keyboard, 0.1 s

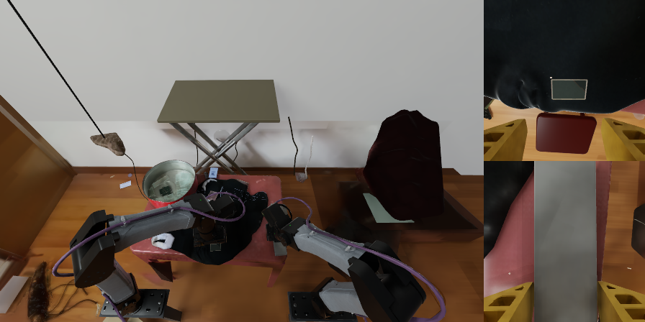R 127 799 330, 0 90 43, 100 -2 5, 43. L -122 751 274, 1 100 1, 99 -1 11, 54. Camera 830, -1 75 66, 100 2 0

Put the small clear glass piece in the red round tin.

R> x14 L> x1
